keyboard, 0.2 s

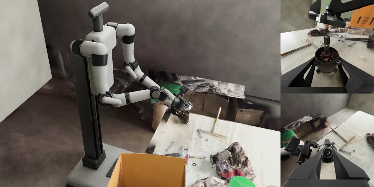R 280 1107 1497, 73 55 40, 47 2 -88, 29. L 281 1215 1534, 37 14 -92, -93 0 -37, 60. Base. Camera 1274, 0 56 83, 100 0 0

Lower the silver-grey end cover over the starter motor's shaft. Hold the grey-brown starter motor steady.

R> d3 r3 w4 l1 x13 L> x12
